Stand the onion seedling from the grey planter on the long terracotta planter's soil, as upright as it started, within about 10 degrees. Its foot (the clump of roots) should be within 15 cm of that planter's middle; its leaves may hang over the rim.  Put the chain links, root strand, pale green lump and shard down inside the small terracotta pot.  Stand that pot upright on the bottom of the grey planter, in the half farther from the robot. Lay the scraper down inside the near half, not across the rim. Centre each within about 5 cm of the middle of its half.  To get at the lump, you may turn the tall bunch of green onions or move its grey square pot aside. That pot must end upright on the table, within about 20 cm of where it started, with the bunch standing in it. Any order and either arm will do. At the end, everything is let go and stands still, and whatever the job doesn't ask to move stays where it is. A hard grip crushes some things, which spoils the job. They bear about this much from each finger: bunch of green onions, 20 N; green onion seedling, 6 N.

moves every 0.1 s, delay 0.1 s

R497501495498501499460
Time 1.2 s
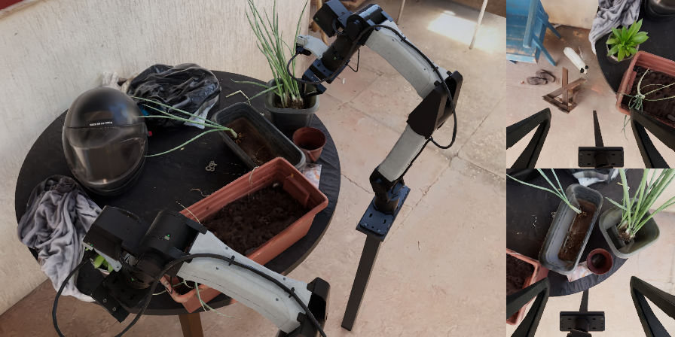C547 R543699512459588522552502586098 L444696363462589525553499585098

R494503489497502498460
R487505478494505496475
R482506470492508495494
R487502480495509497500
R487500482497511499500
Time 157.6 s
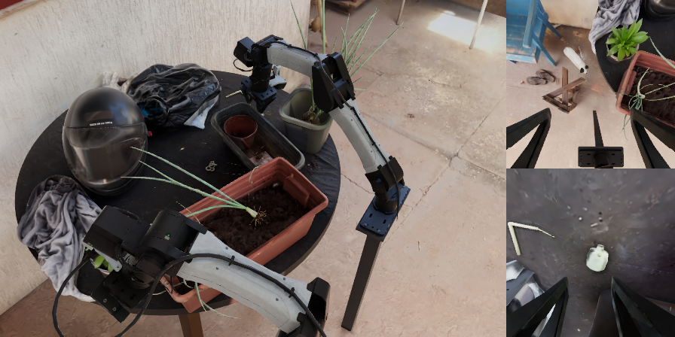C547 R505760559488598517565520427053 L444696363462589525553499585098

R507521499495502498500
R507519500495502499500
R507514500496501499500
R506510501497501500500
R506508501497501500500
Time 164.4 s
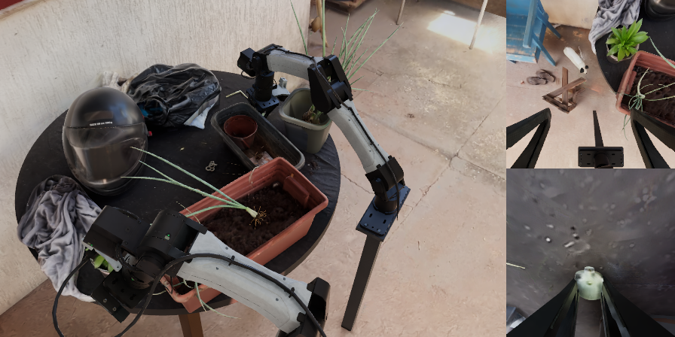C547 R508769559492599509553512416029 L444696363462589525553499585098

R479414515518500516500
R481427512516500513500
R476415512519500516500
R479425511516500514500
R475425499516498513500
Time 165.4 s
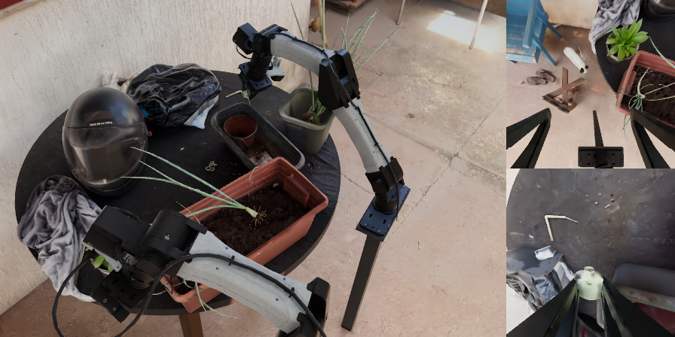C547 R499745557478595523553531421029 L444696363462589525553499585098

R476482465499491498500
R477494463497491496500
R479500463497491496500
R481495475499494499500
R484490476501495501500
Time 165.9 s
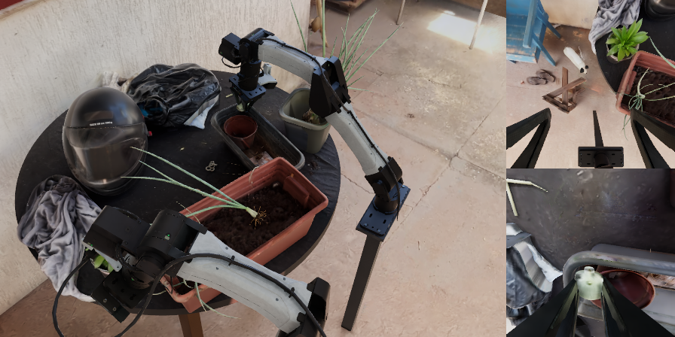C547 R495746541487599511564517425029 L444696363462589525553499585098

R486488478501496502500
R489489475500497501500
R489486476501497502500
R491485479501497503500
R492480485502498504500
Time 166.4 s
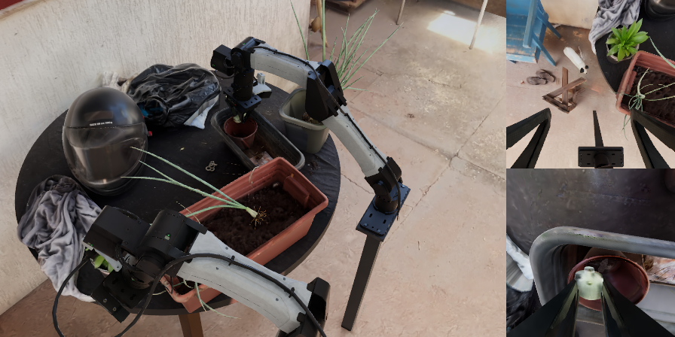C547 R493751532494600506568509427029 L444696363462589525553499585098

R492476489503498506500
R491474489504498506500
R492474487503498506500
R491471487504498506500
R491471488504498507500
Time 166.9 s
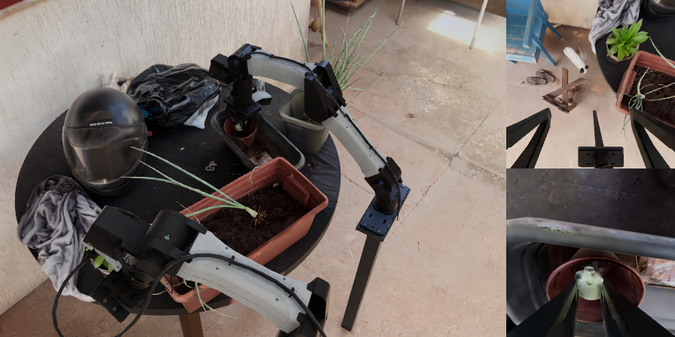C547 R494755529497600503569504428029 L444696363462589525553499585098

R491470490505498507500
R490468493505499508500
R490467495505499508500
R490466496505499508500
R490466496505499508500
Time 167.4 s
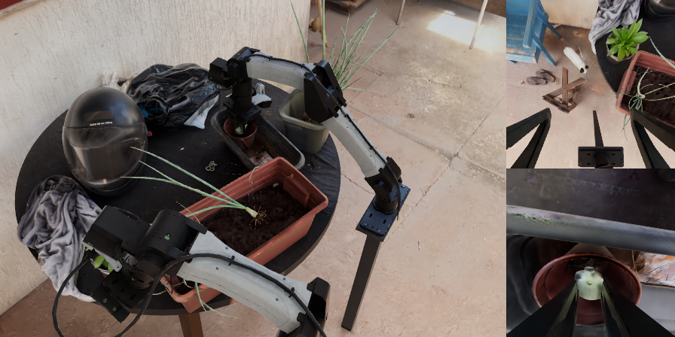C547 R494755527498600503569503428029 L444696363462589525553499585098

R490466496505498508500
R491469497505499508500
R493476499504499506500
R496487501502500503500
R498498501
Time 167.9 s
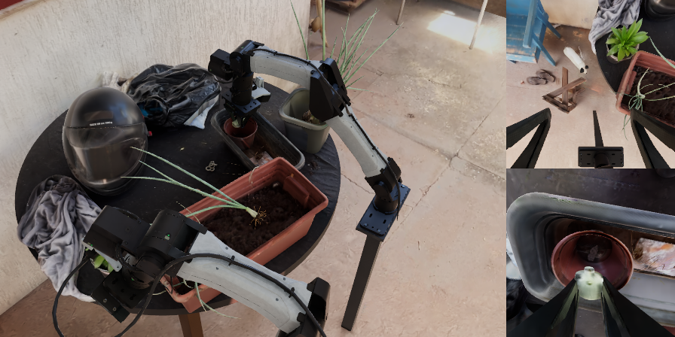C547 R492747526490599507569512429029 L444696363462589525553499585098

R499502501
R499504501
R500504500
R500504501
R501505500
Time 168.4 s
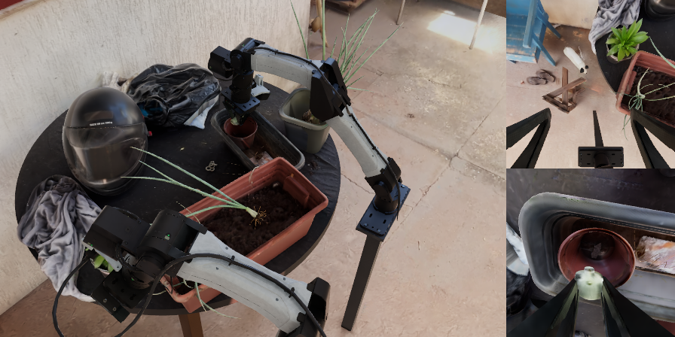C547 R491746527489599508569513429029 L444696363462589525553499585098

R501505500
R501505500
R501505500
R501505500
R502510500
R504514499499500497500
R506524498497500495500
R506528499496500494500
R505529499496500494500
R505528499496500494500
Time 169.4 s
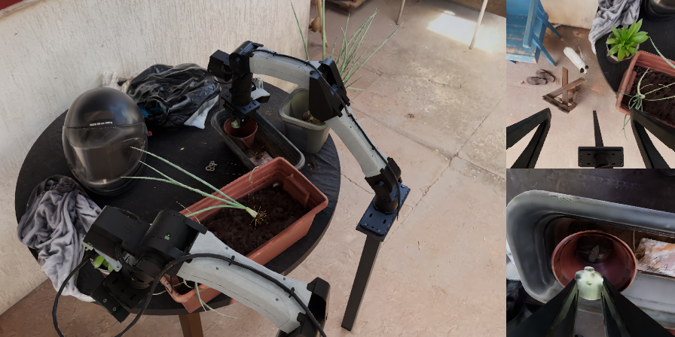C547 R492751526493600506570509429029 L444696363462589525553499585098

R504523499497500495500
R504520500498500496500
R504517500498500497500
R504516500498500497500
R504517500498500496500
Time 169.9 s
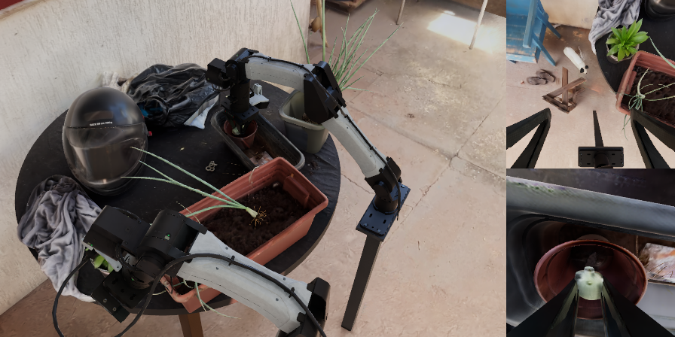C547 R492755526496600504570506429029 L444696363462589525553499585098

R504519500498500496500
R503518500498500496500
R503512500
R502507501
R501504502500500500514
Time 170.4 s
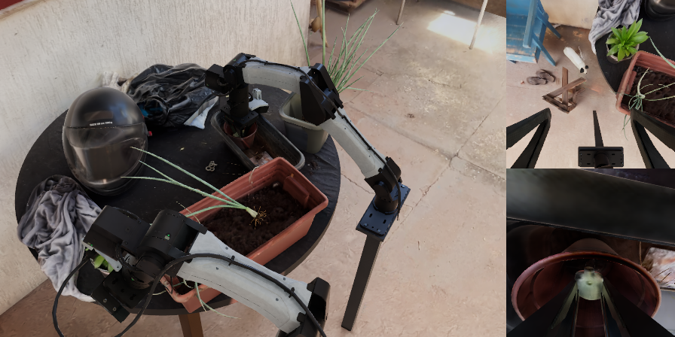C547 R493760526499600502570502428029 L444696363462589525553499585098

R501503502500500500510
R502504501
R502503501
R502504501
R502503501
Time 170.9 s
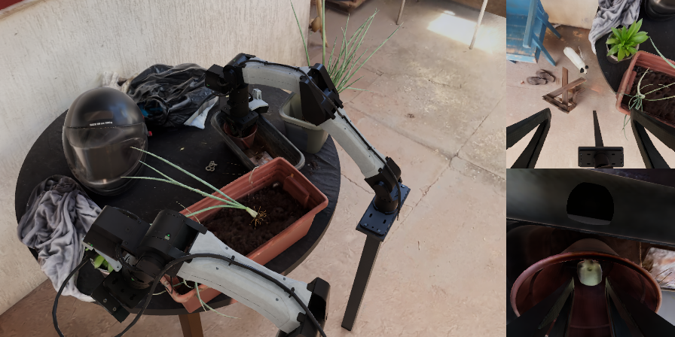C547 R493760526499600502570502428039 L444696363462589525553499585098

R502503500
R502503499
R502503499
hold
hold
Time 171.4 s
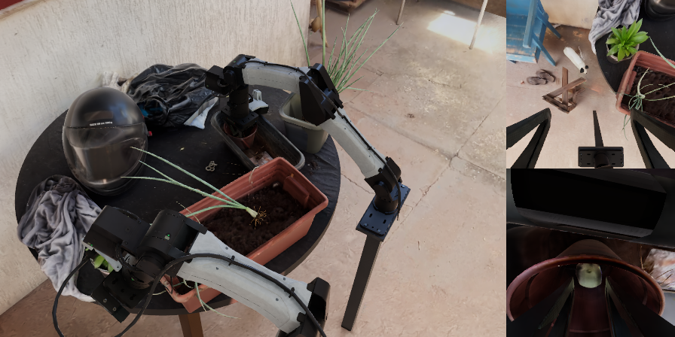C547 R493761526500600501570501428039 L444696363462589525553499585098

hold
R500498500
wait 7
R500493500501500501500
R500487500502500502500
R499479501502500504500
R499471502504500506500
R498464501505499507500
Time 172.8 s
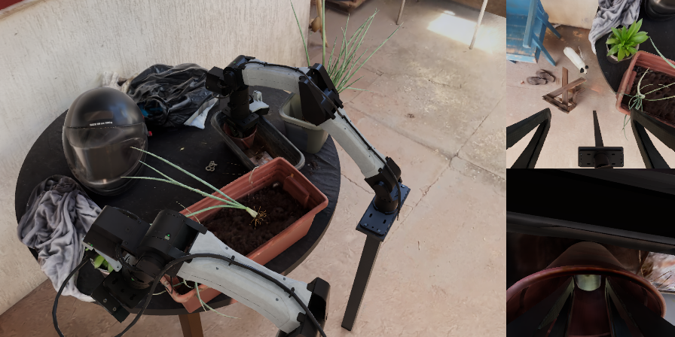C547 R494761525500600501570501428039 L444696363462589525553499585098

R497460501505499508500
R497465501505494506500
R498471501505490504500
R496471501506484503500
R495466500508479502500
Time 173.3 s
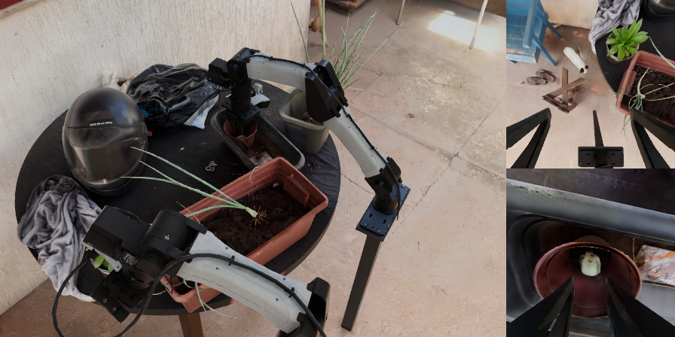C547 R494754525497600504574505433039 L444696363462589525553499585098

R492461499509475503500
R490462498510473503500
R488464494510472503500
R487466492510472503500
R484468487510471503518
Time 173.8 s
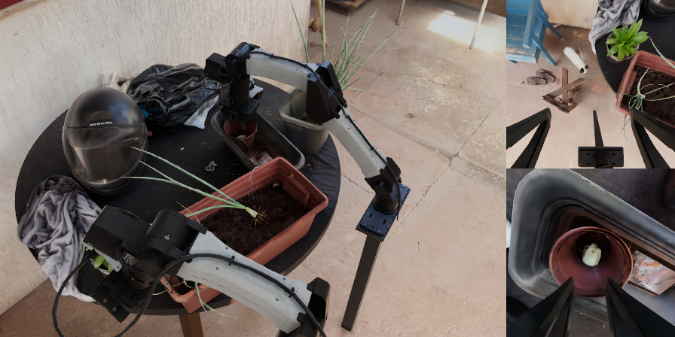C547 R492747524495599509591508459039 L444696363462589525553499585098

R481468482511471504518
R476469476511472505510
R473470471511472505500
R470475469511473506500
R468479469512474506500
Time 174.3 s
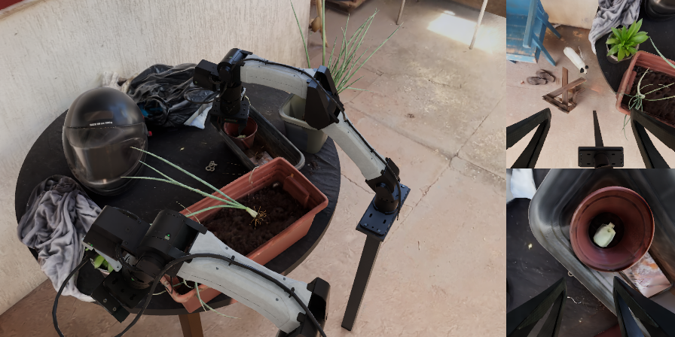C547 R485745515492599515599510491057 L444696363462589525553499585098

R478480480509482505500
R483487483508482503500
R481493484508480503500
R482507486508477500500
R485519482507474495500
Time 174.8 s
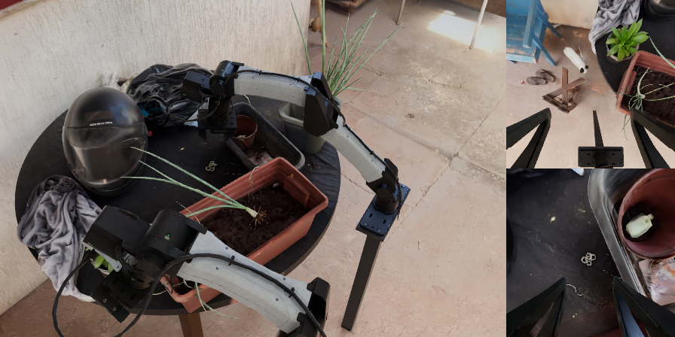C547 R475745506482596520597513521057 L444696363462589525553499585098

R490528487506475492500
R493534494506477491500
R497537497504482491500
R500536498503486491500
R499529498503489493500
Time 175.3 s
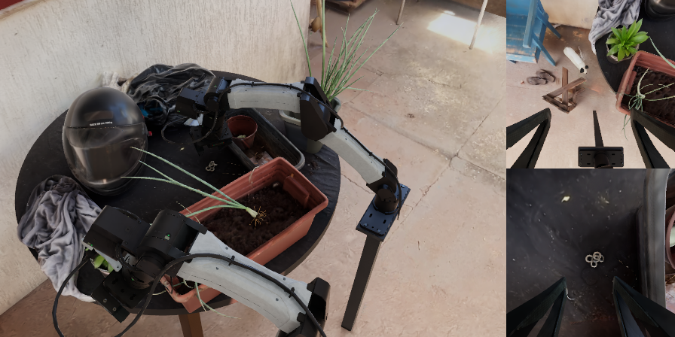C547 R472754503483596521589506545057 L444696363462589525553499585098

R498524497502491494500
R499523497501493494500
R499522498501495495500
R499519498501497496500
R499517499501498496500
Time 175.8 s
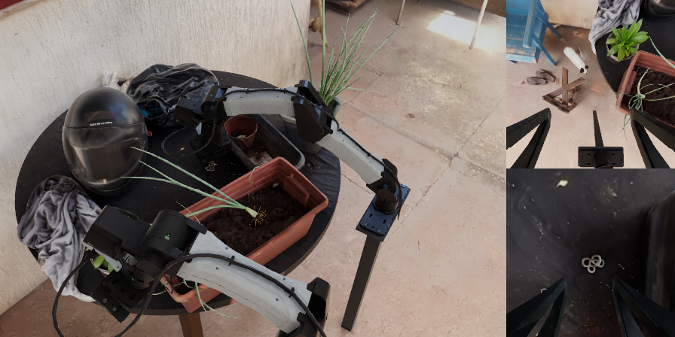C547 R472760503486597521586501551057 L444696363462589525553499585098

R500518499500498496500
R499519498500499496500
R499515498500499497500
R498511499
R498507499
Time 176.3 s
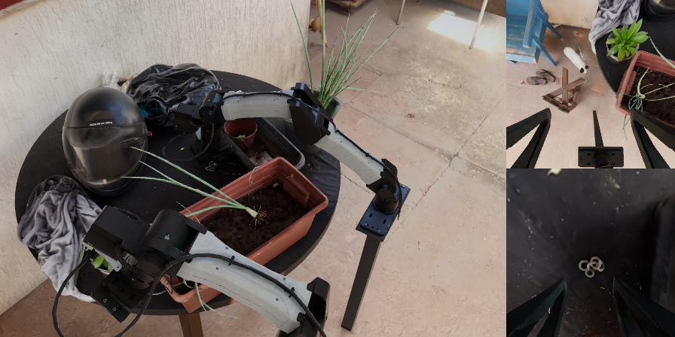C547 R473764504490597520586498552057 L444696363462589525553499585098

R497506499
R497506499
R497506499
R497506499
R497503499
R497499499
R496497499
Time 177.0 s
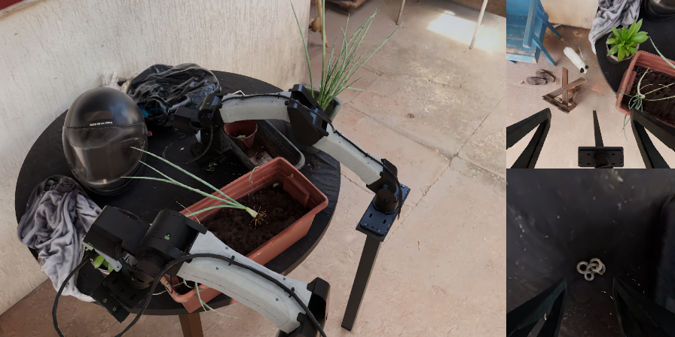C547 R473766503491598520586497552057 L444696363462589525553499585098

R498497500
hold
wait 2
R501504502
R502507504
R503511505500500498500
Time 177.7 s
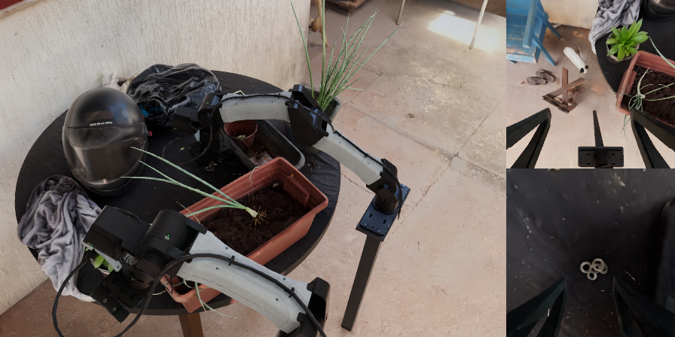C547 R472766503489597521585498552057 L444696363462589525553499585098

R506514505499501496500
R506516506499501496500
R505512505499501497500
R504508505
R503507506
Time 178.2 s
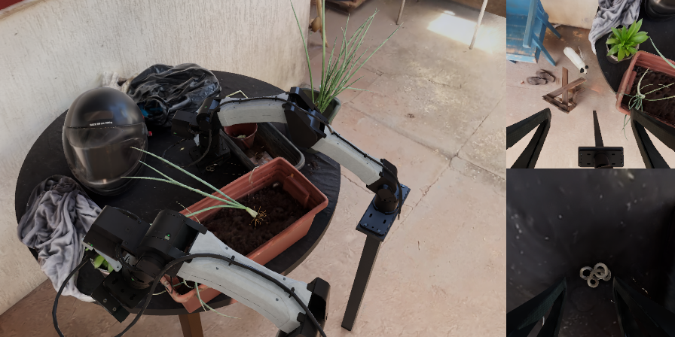C547 R472769503492597521585496553057 L444696363462589525553499585098

R503510506499502498500
R503509506
R503508506
R503504506499502499495
R504504506499502499495
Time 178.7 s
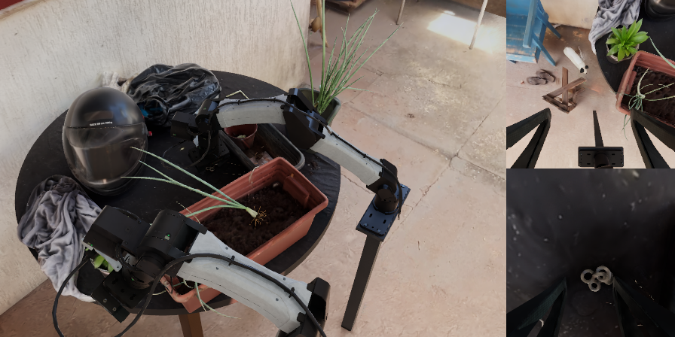C547 R471771504492598521584496553056 L444696363462589525553499585098

R503504506500502499494
R504504506499502499494
R504504505499502499494
R503504504500501499494
R502503501500501499494
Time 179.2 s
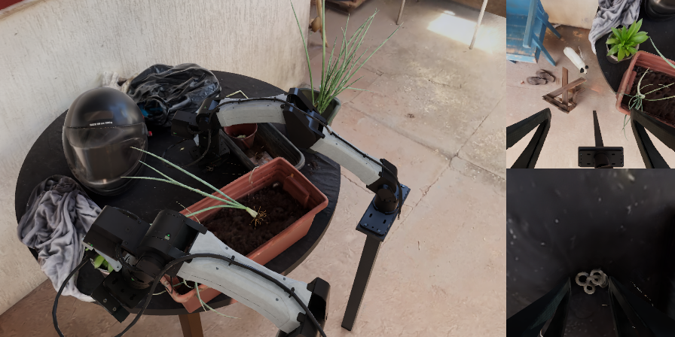C547 R472771505492598521585496552045 L444696363462589525553499585098

R502503500500500499494
R501503500500500499494
R502503499500500499494
R501503500500500499494
R502503500500500499495
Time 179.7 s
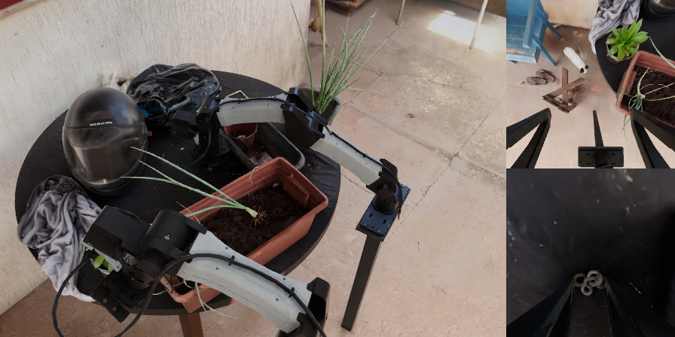C547 R472771505492598521585496552038 L444696363462589525553499585098

R501503500500500499495
R502503499500500499507
R501503500
R502503500
R501503500
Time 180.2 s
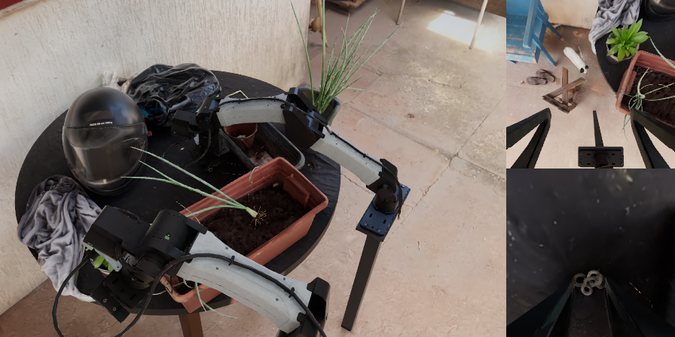C547 R472771505492598520585496552038 L444696363462589525553499585098

R501503499
R501502500
R501502500
R501502500
R501502500
R501502500
R501502500
R501502500
R501502500
R501497498500500501500
R500492497
R501486496500499502500
R499479494501499504500
R499471493501499505500
R500463492501499506500
R498447491501500509500
R497431489501501512500
R493410487501501518500
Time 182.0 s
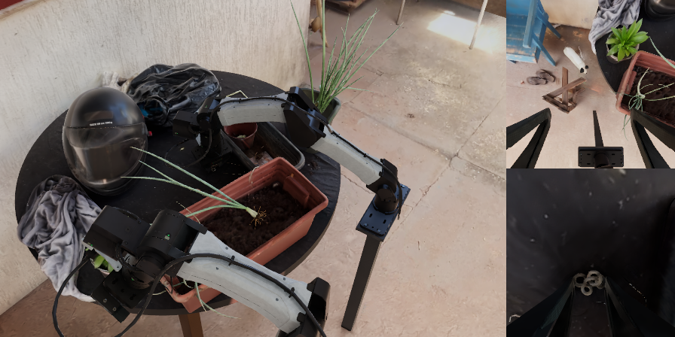C547 R475770505496598520585493552038 L444696363462589525553499585098

R489414489501501519500
R488427490501500518500
R489423488501501518500
R498414495499502518500
R495416496500502520500
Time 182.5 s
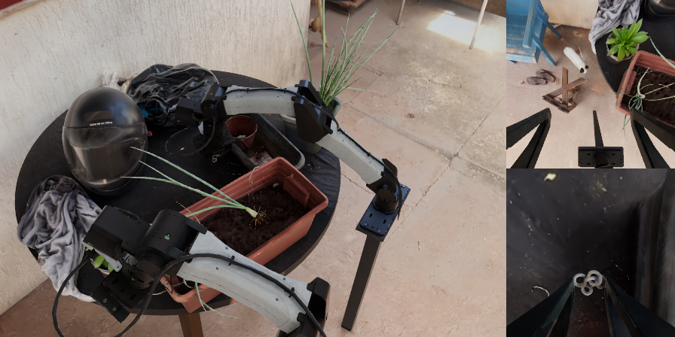C547 R476758503492597521587496550038 L444696363462589525553499585098

R489423497500501521500
R498418502499502520500
R507430514497504516500
R514436526495505514500
R517441533495505512500
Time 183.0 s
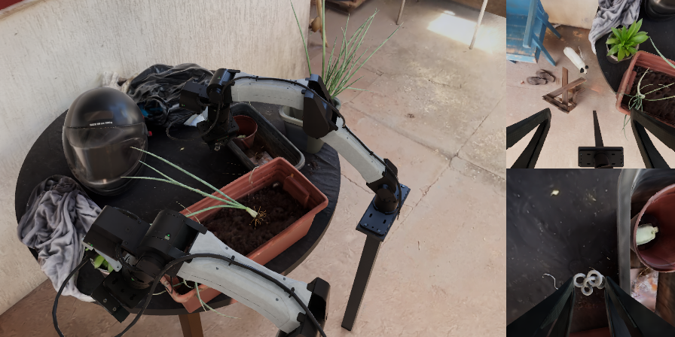C547 R480746508489598519589501545038 L444696363462589525553499585098

R508446520497502513500
R505456516497500513500
R508466517496500510500
R513470521495500508500
R509470518497500509500
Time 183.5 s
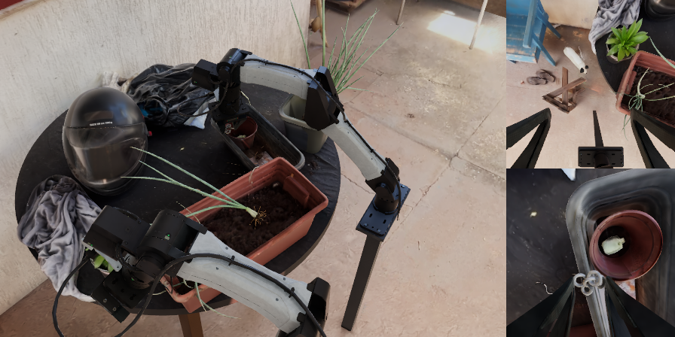C547 R487743518491599514592503538038 L444696363462589525553499585098

R504478515497500510500
R503485509497500509500
R504489506496499507500
R504487506496499507500
R500482505498499508500
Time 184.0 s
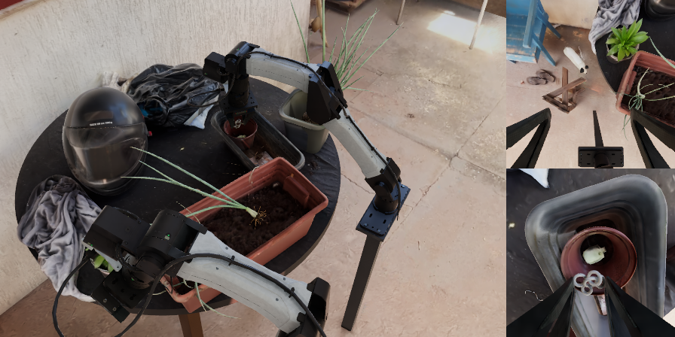C547 R494746526493599509594503533038 L444696363462589525553499585098

R499485501498499507500
R497488498499498507500
R496489498499498507500
R497487499499499506500
R496484500499499507500
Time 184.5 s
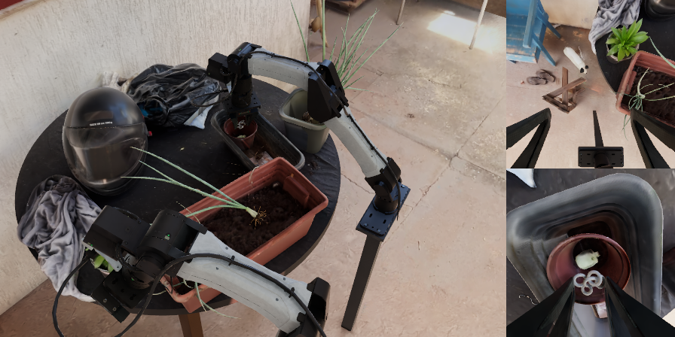C547 R496749528495600507595503533038 L444696363462589525553499585098

R495486501499499507500
R495488500499499506500
R494487499499498506500
R493485498500498507500
R493481498500498508500
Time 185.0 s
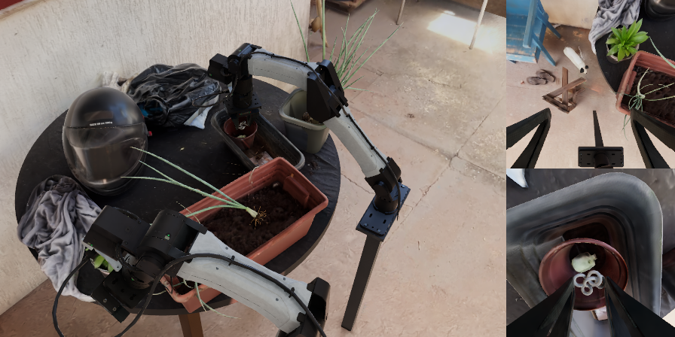C547 R496751529496600506595502532038 L444696363462589525553499585098

R493479498500499508500
R493479497500499508500
R493479497501499508500
R493480498501499507500
R496480498501499506500
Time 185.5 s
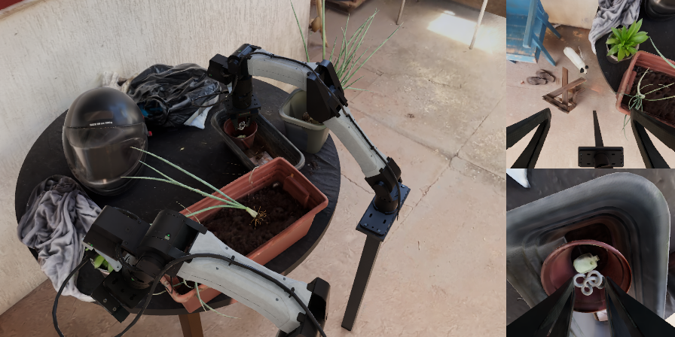C547 R495752528494600504595504532038 L444696363462589525553499585098

R497479499502499506500
R498482500502499504500
R500489500
hold
R500502500
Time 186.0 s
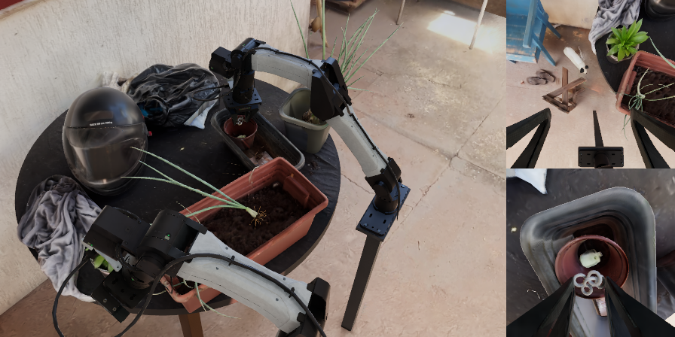C547 R494746528489599506594508533038 L444696363462589525553499585098

R500502500
R500502500
R499502501
R499502501
R498502501
R499502500
R499503500
R500505500
R500504500
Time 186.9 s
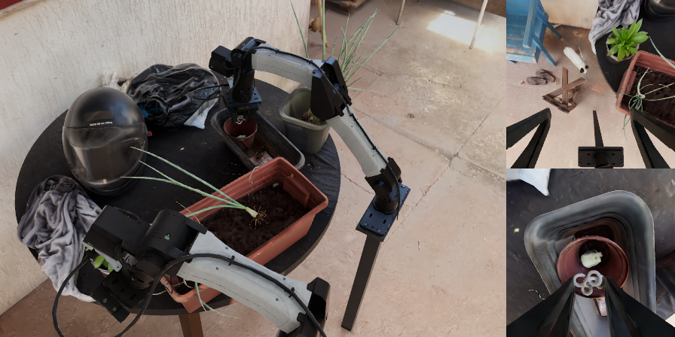C547 R494745528488599507594509533038 L444696363462589525553499585098

R500509500
R500513501499500498500
R502521500497500496500
R502528500496500494500
R502528500496500494500
R502524501497500495500
R501516502498500497500
R500513502
